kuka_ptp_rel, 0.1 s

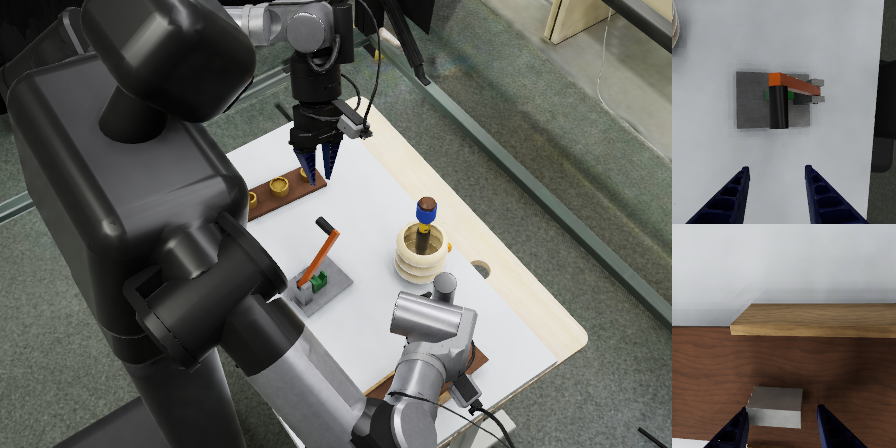R joints -24 -52 42 -95 -46 63 35, 318 -269 62, 14 1 -99, -99 -6 -14, 41. L joints -48 44 -35 -89 86 89 126, 335 95 242, -23 -47 -85, -94 -12 32, 36. Camera -134 -641 1369, 32 47 -83, 83 -56 0

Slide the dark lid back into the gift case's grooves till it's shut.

R: PTP_REL {A1 3.02, A2 -1.55, A3 0.00, A4 -3.48, A5 1.71, A6 -0.69, A7 1.74}
R: GRIP(39.9)
L: GRIP(37.2)
